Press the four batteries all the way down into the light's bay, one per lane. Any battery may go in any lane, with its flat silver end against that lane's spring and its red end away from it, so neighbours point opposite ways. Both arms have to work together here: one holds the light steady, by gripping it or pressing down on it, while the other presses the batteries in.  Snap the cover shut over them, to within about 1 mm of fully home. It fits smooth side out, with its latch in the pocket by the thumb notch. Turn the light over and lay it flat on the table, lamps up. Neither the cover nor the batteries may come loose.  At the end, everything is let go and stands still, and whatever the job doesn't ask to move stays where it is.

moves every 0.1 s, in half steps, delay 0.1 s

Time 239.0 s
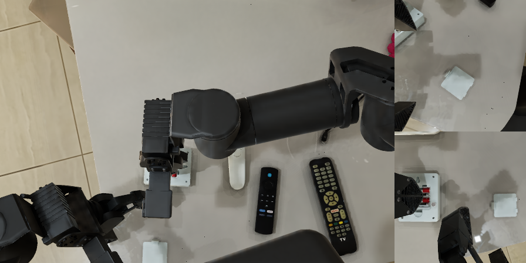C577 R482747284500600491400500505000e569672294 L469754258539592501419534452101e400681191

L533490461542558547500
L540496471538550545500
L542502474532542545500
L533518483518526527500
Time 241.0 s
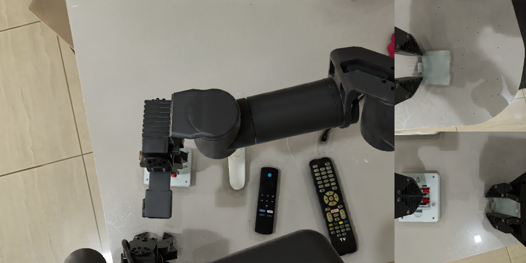C577 R482747284500600491400500505000e569672294 L477765250501597525400501503034e409692188

L498500500500500502466
L500500500500500502466
L502500500500500500476
L502500502500500500487
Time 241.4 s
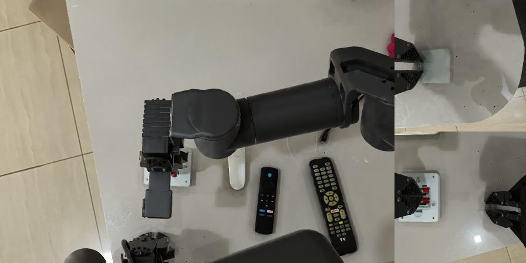C577 R482747284500600491400500505000e570672294 L476765250500597525400500503013e409692188

L502500502500500500487
L502500502500500500487
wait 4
R504496502497506508540 L500484500
R508490501491510517540 L500468500
R519480506483520536540 L501436512499494488490
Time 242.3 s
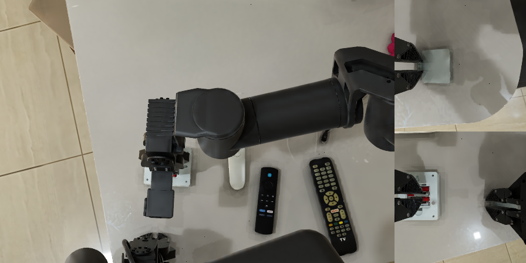C577 R482746284495599489400496507017e574672293 L477763249501597525400500503013e408692189

R523470508478528550540 L498412522494486476490
R537466513473536557532 L494426549491472461490
R539464511469538563521 L497452564485462445490
R543464512469538563509 L486470567481458443490
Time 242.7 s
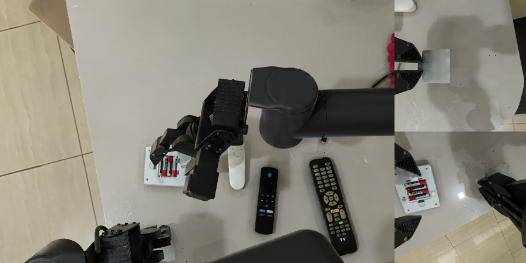C577 R485739286455587478413462530064e599675286 L480748254524595519404526488013e403685190

R543468512469538561500 L486476565481458443490
R543468512469538561500 L489478563479458442490
R545472512469538561500 L489480561479458442490
R529480506472532553500 L491480561479458442490
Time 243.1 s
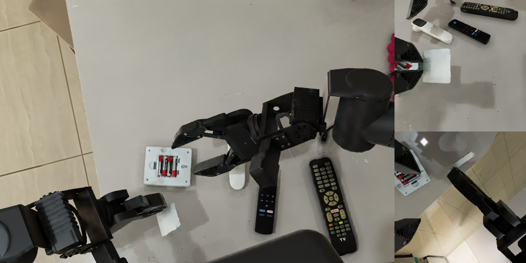C577 R491729288415549481451437561070e622675270 L481741268559579518433560457013e399679189

R510488499476528542500 L495480559479458440490
R485494491486514523500 L499480560479458438490
R471502484495504506500 L499480560479458438490
R477498490e490520495 L501482554479462444490
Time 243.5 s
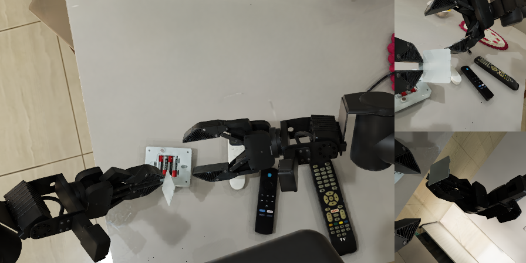C577 R491726288403524491477437575070e625679263 L481735281582549530482572433013e402684188

R491498493e497512492 L502484548481466447490
L503490534487476463490
L502498518492486479490
L501498508497494490490
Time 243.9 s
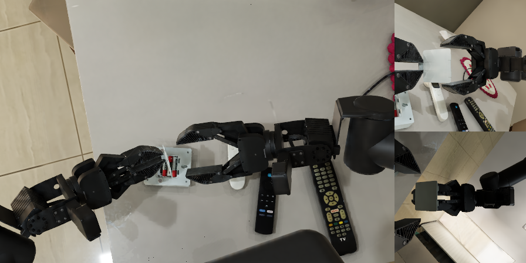C577 R489726287403523491478437575070e624681263 L482732290587525543519564425013e408691187

hold
hold
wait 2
R490500497500500500495
R479498494498500500495
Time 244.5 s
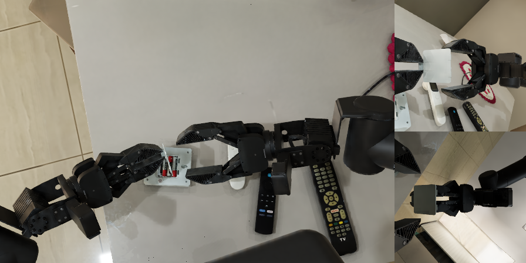C577 R489726287403523491478437575069e624681263 L482731290586523545522563425013e409692187

R473494488
R473496488
R483496491
R494498495
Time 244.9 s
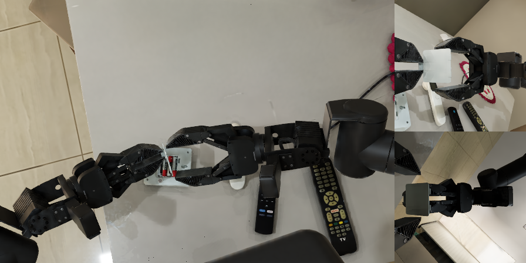C577 R484725286403523491478438575066e622683263 L482732290586523545522563425013e409692187

R500500498
hold
R500500500500498500476
R500500500500498500476
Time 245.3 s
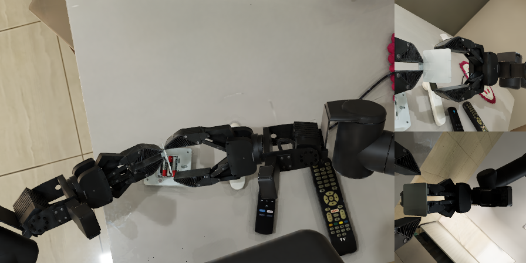C577 R484725286403523491478438575063e621683263 L482732290586523545522563425013e409692187

R500498500500500500482
R500498498500500500492
R500498498500500500492
R500498498498500500492
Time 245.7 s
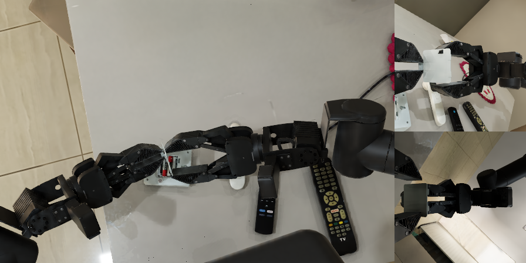C577 R484726286403523490478438575050e621683263 L482732290586523545522563425013e409692187

hold
hold
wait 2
L500500500500500500540
L498500500500500500540
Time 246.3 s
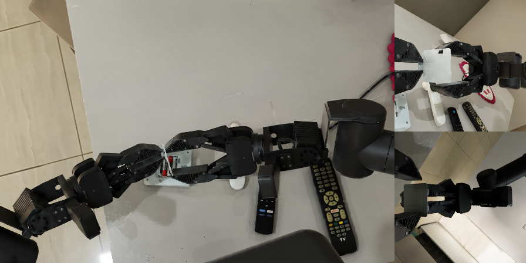C577 R484725285403523490478439576050e622683263 L482731290587523545522563425015e409692187

R502502502 L481500494498500500540
R502502504 L463500489498500500540
R515504507504498500490 L447528488479506508540
R527506512508494499490 L441554491457514516540
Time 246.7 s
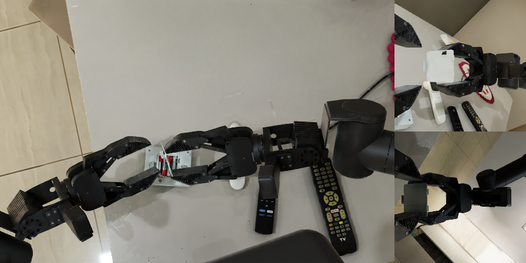C577 R484725285403523490477438575050e621683264 L478732288587524543521560423067e408691188

R523516514528478494490 L450574502440520523533
R511522511547462490490 L459586510430524526520
R497520514557454489490 L479582514436522522509
R491520513563450489490 L498576518443518519500
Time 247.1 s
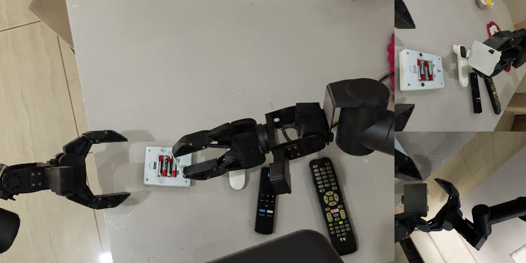C577 R488729285408532476460425552050e618682268 L469750286585551511501520402107e406690199

R489520513563448491490 L517552515469510511500
R487520511563446489490 L529528514494502503500
R487522511563446489490 L518516500
R485518509563446491490 L506504499
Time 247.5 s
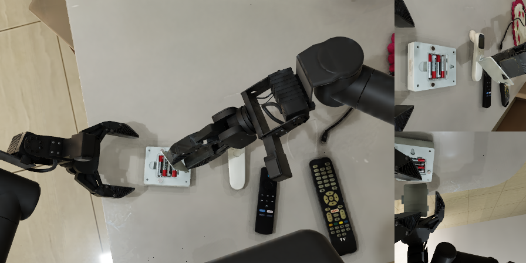C577 R487736286425555463443418494050e605680280 L472760288582557495494501400108e411694211

R487518509563448489490
R484516505563446489490
R486516501563444489490
R486516499561444491490e438484525
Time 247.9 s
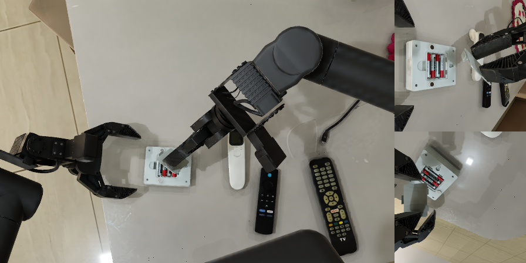C577 R486741288446578468450440438050e592675289 L473760288582557495494500400108e411695211

R486518499561444491490e439484519
R484518499561444489490
R486530495557448489490
R488542495553452489490
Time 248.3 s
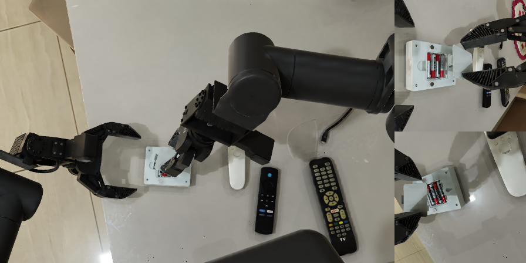C577 R484747289462592490478480404050e580672293 L473760288582557495494500400108e411695211

R497546490530470493490
R497542490508488497490e488496503
R502528500e498494502
R504510504
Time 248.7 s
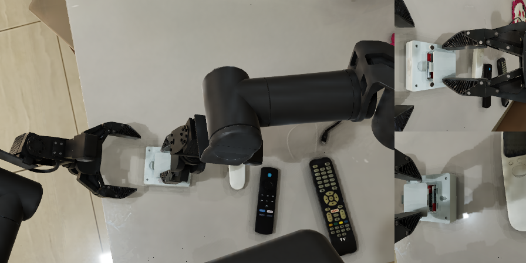C577 R483756288467594501495499400050e575671294 L473760288582557495494501400108e411695211

hold
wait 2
R500508500500500498490 L512510499
R500514500501502494490 L524518498
R500516498 L534522495
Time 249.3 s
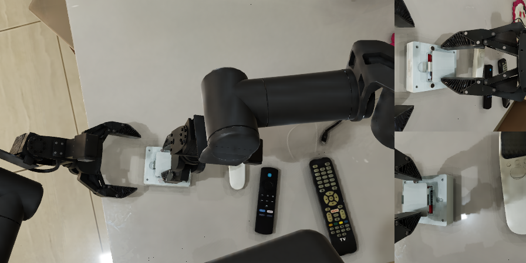C577 R483756288468595501495500400050e574671294 L473761288582557496494501400108e412695211

R500514496 L534524495
R502514498 L522516494
R500510498e500492504 L510508495
R502506498e500492504 L504504498
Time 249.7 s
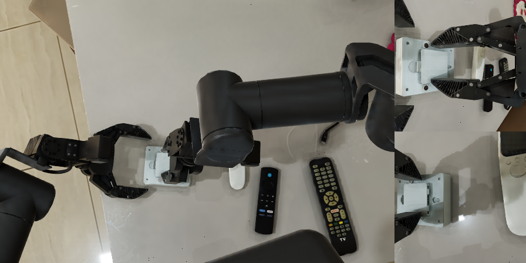C577 R482759288469595502495500400050e572672294 L478764288582557496494501400108e414697212

R504502502 L504502498
L504502498
L504502498
L504502498
hold
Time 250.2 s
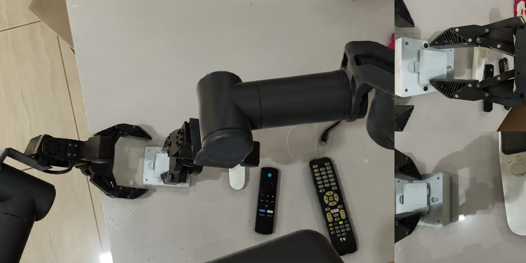C577 R482759288469595502495500400050e572671294 L478764288582557496494501400108e414697212

hold
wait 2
R500502500500500500516 L500500500498500500460
R500500500500500500516 L500500500498500500460
R500500500500500500513 L500500500500500500460
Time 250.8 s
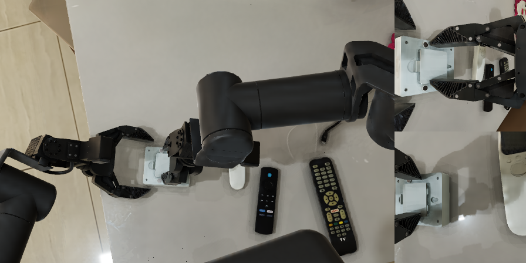C577 R482759288469595502495500400060e572671294 L479765287582557495494500400086e414697212

R498498500500500500505 L500498502500500500460
R498486500 L500498502500500500460
R498474500 L500498502500500500460
R496478504 L500498500500500500460
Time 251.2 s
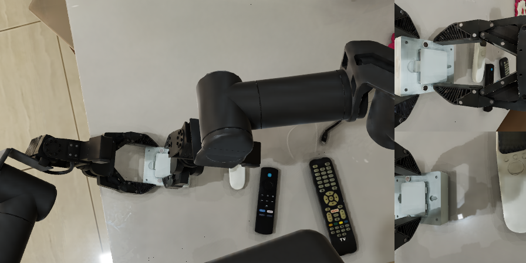C577 R483758287470595501495500400064e572671294 L479765288582557495494500400081e414697212

R496490504
hold
hold
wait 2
R490498501500500502460
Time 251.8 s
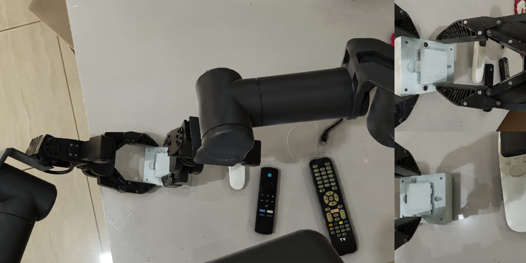C577 R483756288470595502495500400064e572670294 L479764288582557495494500400081e414697212

R484500501500500500460
R478502502500500500460
R476504500500500500470
R484510499500500500482
